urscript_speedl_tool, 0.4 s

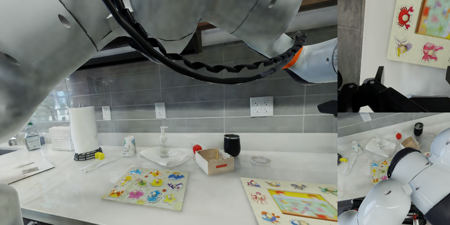R 471 212 285, -2 100 0, 10 0 99, 84. Camera 352, -1 11 99, 100 7 0

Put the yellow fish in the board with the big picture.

speedl(in_tool([0.000, 0.000, 0.000, 0.00, 0.00, 0.00]), a=5)
rq_move(0)
